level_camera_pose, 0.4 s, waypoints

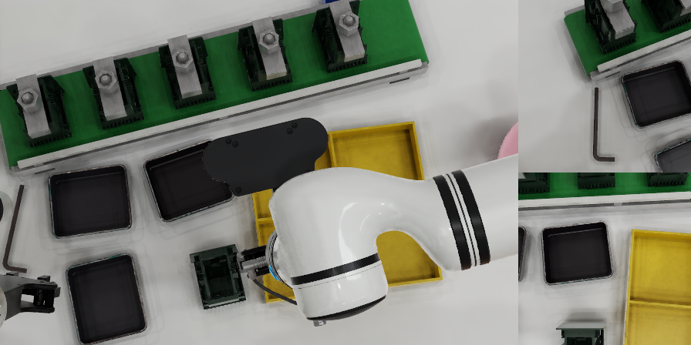R 27 842 126, -4 99 15, 96 0 27, 61. L -228 832 93, 3 97 24, 99 0 -13, 24. Camera 950, 0 97 24, 100 0 0
R507711282496599515596500527061 L443708273503597524599500487024

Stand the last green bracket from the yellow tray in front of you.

R527706287492596525595500532062
